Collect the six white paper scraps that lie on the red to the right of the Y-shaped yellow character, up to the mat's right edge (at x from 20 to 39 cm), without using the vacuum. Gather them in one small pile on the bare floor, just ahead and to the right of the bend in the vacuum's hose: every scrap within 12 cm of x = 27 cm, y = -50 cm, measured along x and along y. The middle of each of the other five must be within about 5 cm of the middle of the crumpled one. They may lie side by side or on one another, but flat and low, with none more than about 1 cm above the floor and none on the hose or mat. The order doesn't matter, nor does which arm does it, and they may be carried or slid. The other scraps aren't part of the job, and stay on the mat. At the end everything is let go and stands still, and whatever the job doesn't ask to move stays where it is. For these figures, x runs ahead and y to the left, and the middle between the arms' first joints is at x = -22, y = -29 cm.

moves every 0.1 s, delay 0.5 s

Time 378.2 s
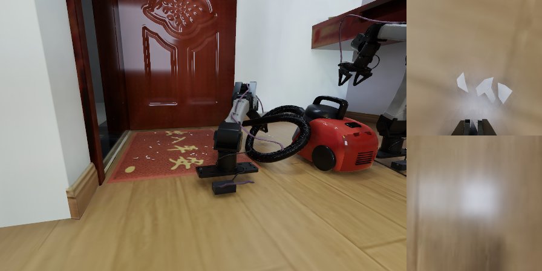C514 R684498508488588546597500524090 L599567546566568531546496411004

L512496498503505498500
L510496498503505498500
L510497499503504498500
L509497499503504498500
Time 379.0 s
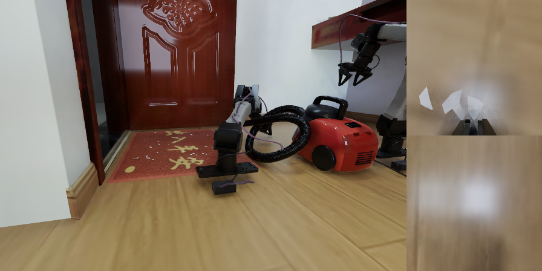C514 R684498508488588546597500524090 L603570543567569528541497409004

L507493501503503497500
L507491502504503497500
L507491502504503497500
L507491502504503497500
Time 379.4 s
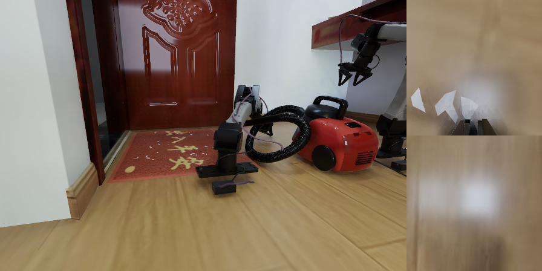C514 R684498508488588546597500524090 L604571542566570527541497409004

L507491502504503497500
L506492501503503497500
L505493500502503497500
L503494500501502498500
L502496500
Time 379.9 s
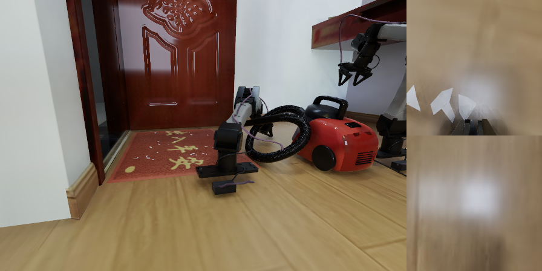C514 R684498508488588546597500524090 L604572542566571527540497409004

L501496500
L501497501
L500497501
L500497501
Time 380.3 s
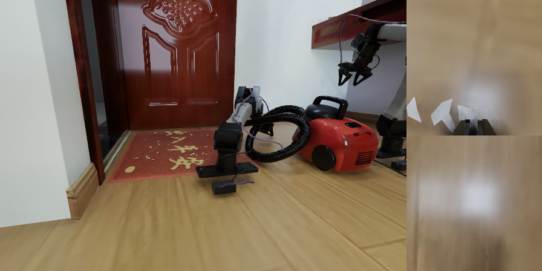C514 R684498508488588546597500524090 L605571542567569527539499408004

hold
hold
hold
hold
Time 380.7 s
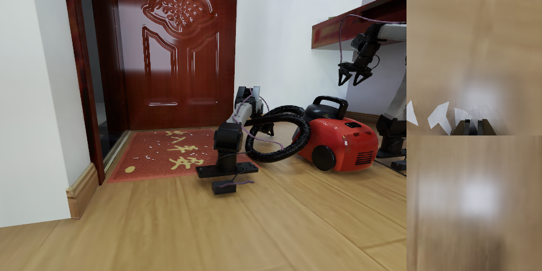C514 R684498508488588546597500524090 L606570542568568527538499407004

hold
hold
L499501500500500500518
L499501500500500500518
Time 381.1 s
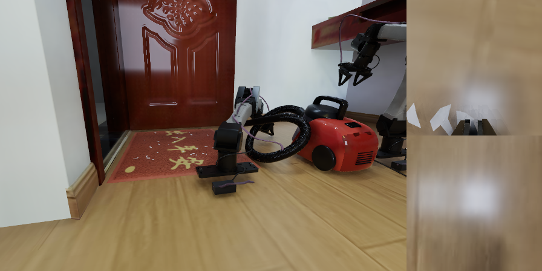C514 R684498508488588546597500524090 L606570542569568527538499407004

L499501500500500500511
hold
hold
hold
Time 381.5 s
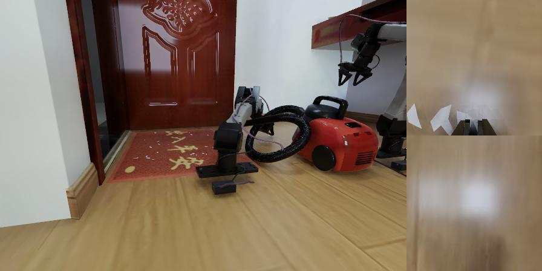C514 R684498508488588546597500524090 L606570542568568527538499407010

L496494504501499498500
L492487508501498496500
L482474513502496495500
L472460519503494494500
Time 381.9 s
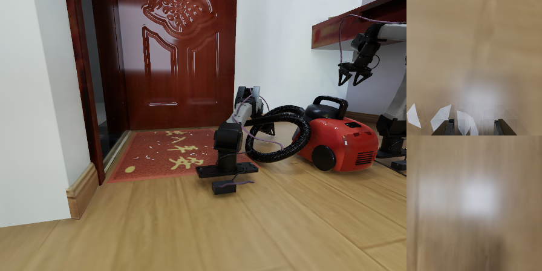C514 R684498508488588546597500524090 L606570542569568527538499407021

L457447522503490495500
L449435522504489496500
L450438514502489499500
L455447506500491501500
L458462499497492504500
L458476493494492507500
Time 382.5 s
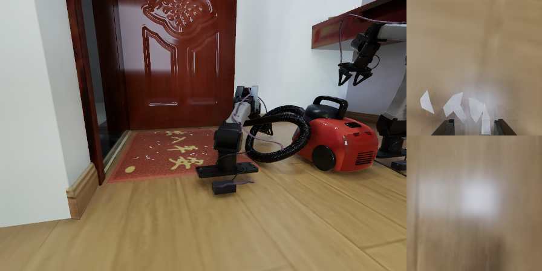C514 R684498508488588546597500524090 L600567545569566529541497409021

L453482490493491509500
L449481490493491510500
L447480489494491510500
L447479489495492510500
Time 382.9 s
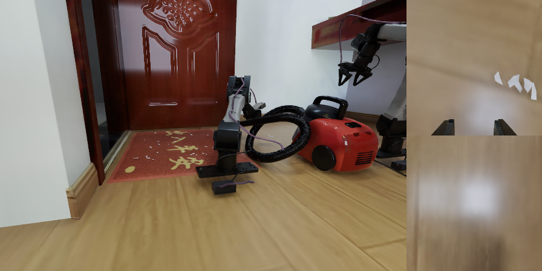C514 R684498508488588546597500524090 L586551550567564537549500413021

L447481487495493511500
L448484484494493511500
L447488483493494511500
L447489482493494511500
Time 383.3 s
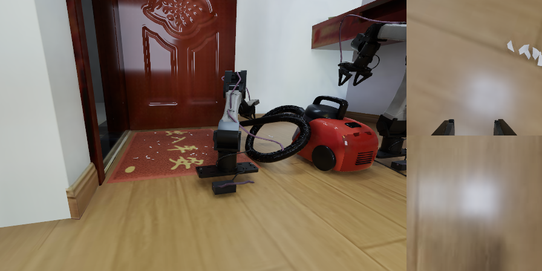C514 R684498508488588546597500524090 L574547548560571537555497416021

L447492481493494511500
L447491481494495511500
L448490480494495511500
L448495479493496511500
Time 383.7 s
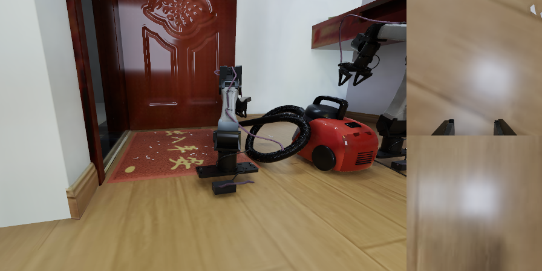C514 R684498508488588546597500524090 L558543545551578537561497421021

L449500479493496511500
L449503478492497511500
L450506479493497511500
L451508480493498511500
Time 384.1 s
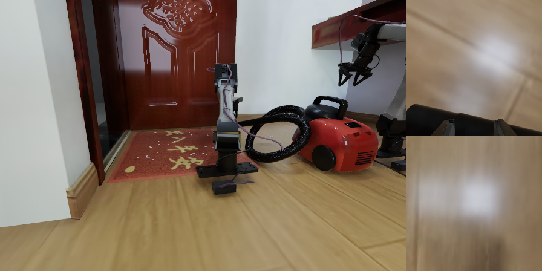C514 R684498508488588546597500524090 L543542542543584534565498424021

L451510481493498511500
L454514484494499510500
L456522486494500509500
L458529488493501508500
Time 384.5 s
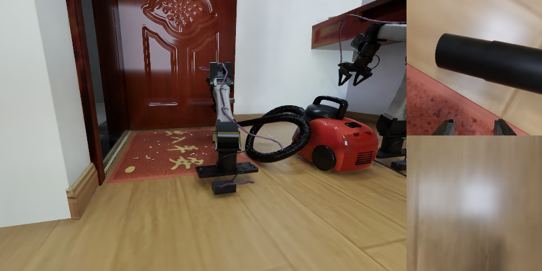C514 R684498508488588546597500524090 L529545538535589530568498426021

L464534492493501507500
L470539495493502506500
L477539498493502505500
L483527499495501504500
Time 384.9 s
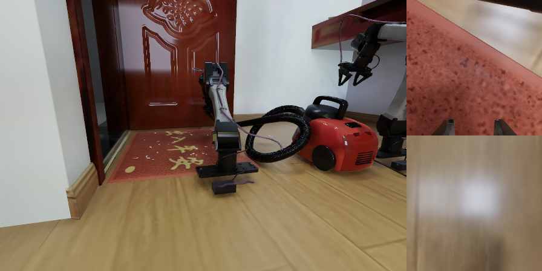C514 R684498508488588546597500524090 L516548535527592527569501428021

L486520500497501504500
L487516501498501503500
L487518501498501503500
L488520501497500503500
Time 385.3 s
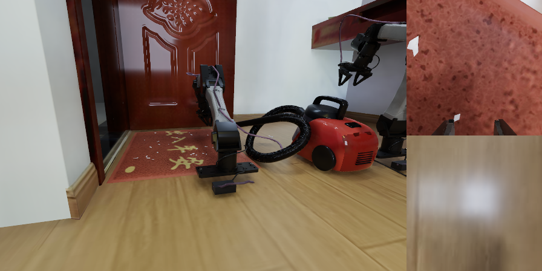C514 R684498508488588546597500524090 L508555534524594523568501427021

L489520499496500503500
L490518500496500503500
L490517499496500503500
L491516496495499503500
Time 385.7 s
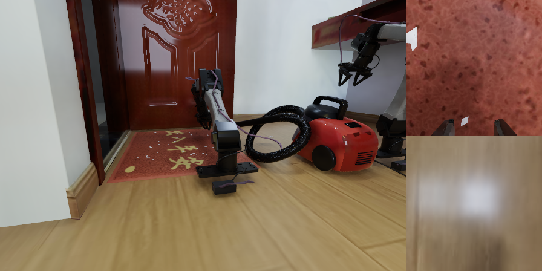C514 R684498508488588546597500524090 L505560535523595522566502425021

L491516494495499503500
L492514493495499502500
L492512493495499502500
L493511493495499502500
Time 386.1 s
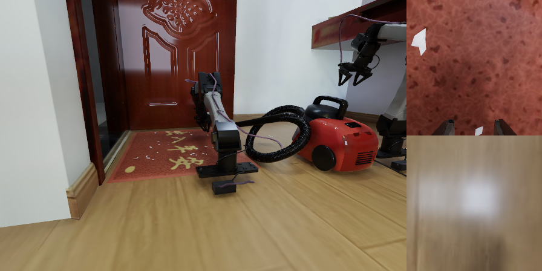C514 R684498508488588546597500524090 L504563538522595523565503424021

L493511493495499502500
L493511492495499502500
L493511492495499501500
L494510493496499501500
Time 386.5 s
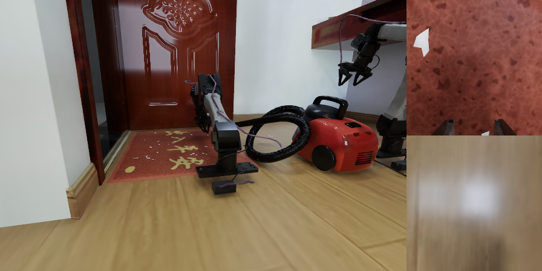C514 R684498508488588546597500524090 L504565538521595522565503424021

L495506495497499501500
L498502497
hold
hold
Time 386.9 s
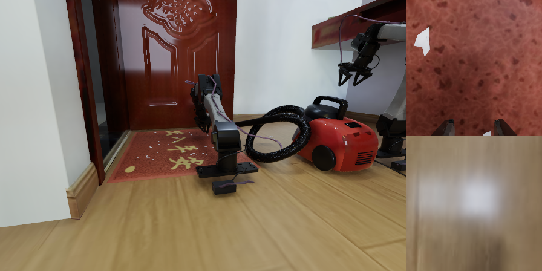C514 R684498508488588546597500524090 L503565538521595521565503424021

hold
L502501498499500499500
L502503496
L502506495497500499500
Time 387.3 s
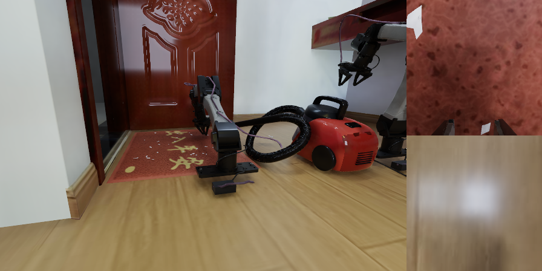C514 R684498508488588546597500524090 L502568536519596518565501424021

L502509495497500499500
L502507498
L502509498498500499500
L502511497
L502514497497500499500
L502513497
L501510498
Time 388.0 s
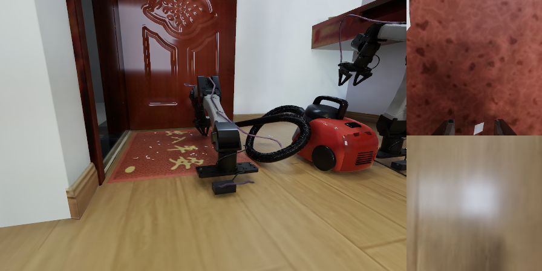C514 R684498508488588546597500524090 L502569535520597516565499424021

L501506499
L501506499
L501506499
L501506499
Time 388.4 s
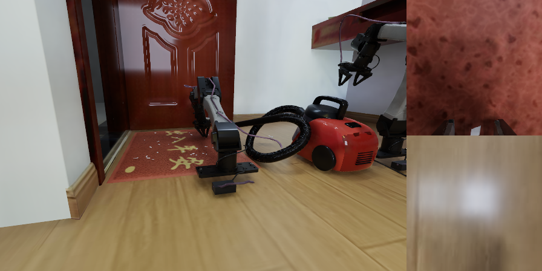C514 R684498508488588546597500524090 L502571534520597515565498424021

L501506499
L501506499
L501506499
L501505499
L501505499
L501505499499500500485
L501505499499500500485
L503505497498500499493
L504505494497500498500
L504505494497500498500
L504505494497500498500
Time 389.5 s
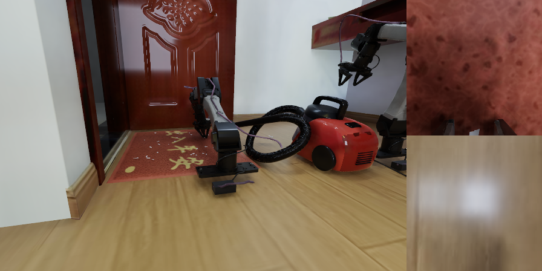C514 R684498508488588546597500524090 L501572535520597515565499424013

L503498494497500499500
L503491494497500499500
L500476487497500498500
L497461480497500499500
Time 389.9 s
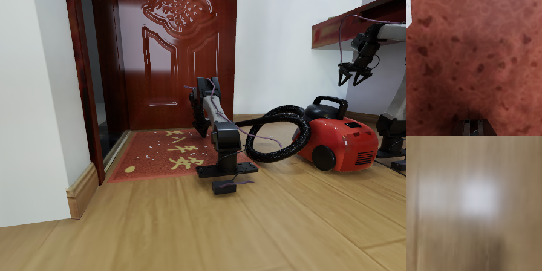C514 R684498508488588546597500524090 L501572535519597516566500425004

L499462481497500499500
L499463484
L497463496
L495463504506500501500
L495463508508500501500
L494463510509500501500
L495463511510500501500
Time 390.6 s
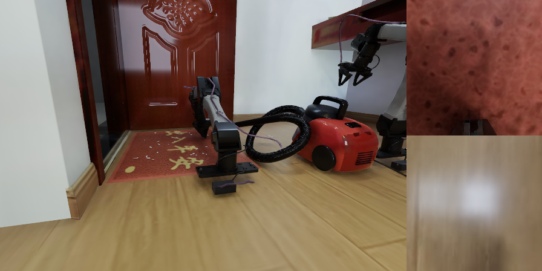C514 R684498508488588546597500524090 L502571529521597508565492425004

L496467511509500501500
L499477509507500501500
L500493505503500500500
L501506500
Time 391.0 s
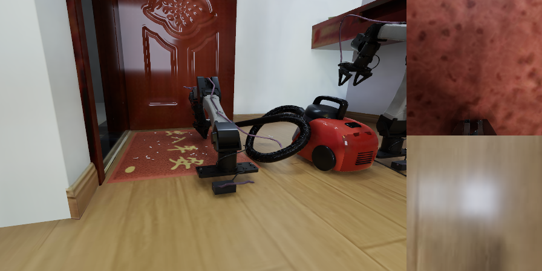C514 R684498508488588546597500524090 L502571528522597505565490425004

L501509499
L501509499
L501509499
L501509499
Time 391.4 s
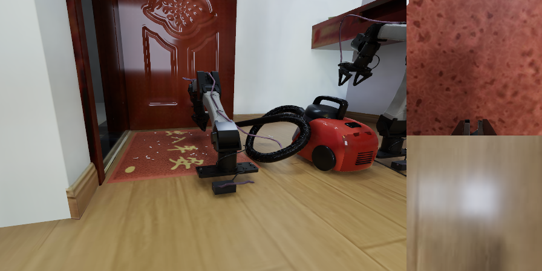C514 R684498508488588546597500524090 L500560531520597515566498425004

L501509499
L501509498
L501508498
L501508498
L501506499
L501505499
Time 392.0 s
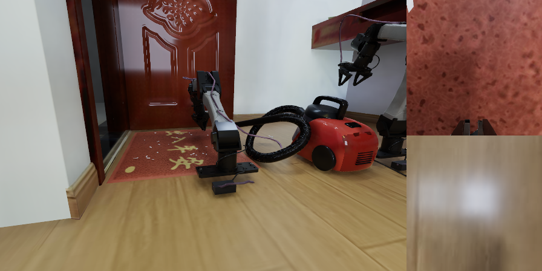C514 R684498508488588546597500524090 L501560531520597515566498425004

L500502500
hold
hold
L500498501
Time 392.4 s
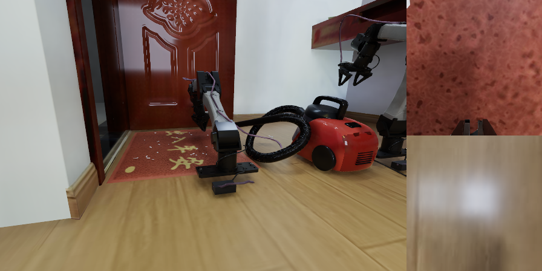C514 R684498508488588546597500524090 L501561531521597514566497425004

L500497501
L500497501
L504488501502499499500
L509480500503498498500
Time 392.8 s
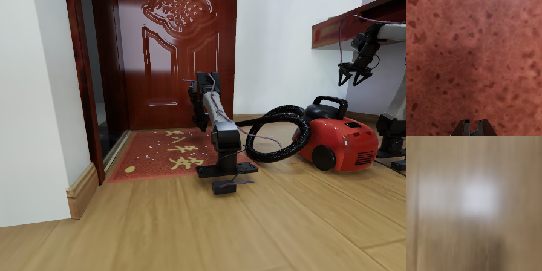C514 R684498508488588546597500524090 L501563530521597513566496425004

L522467504505497496500
L533455507508496494500
L542449513511498493500
L546448515513499492500
L544454517513499492500
L530466513510498493500
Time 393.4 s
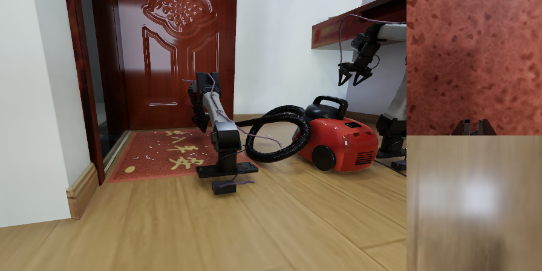C514 R684498508488588546597500524090 L501563530522597513566495425004

L530471514510499493500
L534471516511499492500
L540469518512500492500
L532468516512500493500
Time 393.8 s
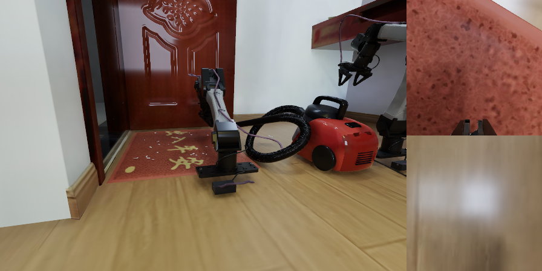C514 R684498508488588546597500524090 L515553534529594520566496425004

L536467516512501492500
L537468517513501492500
L541468519514502491500
L532470516512501492500
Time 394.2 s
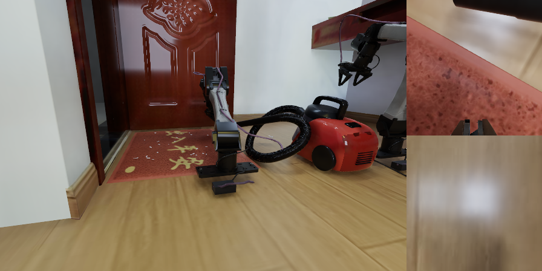C514 R684498508488588546597500524090 L525551537535591524566494425004

L536471516512502492500
L538473517512503491500
L543475519513503490500
L535477516512503492500
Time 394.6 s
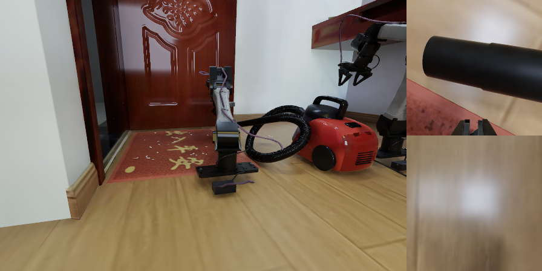C514 R684498508488588546597500524090 L536549541542586528564495423004

L537483516511503491500
L539488515510504491500
L544493516510505490500
L534497513508504492500
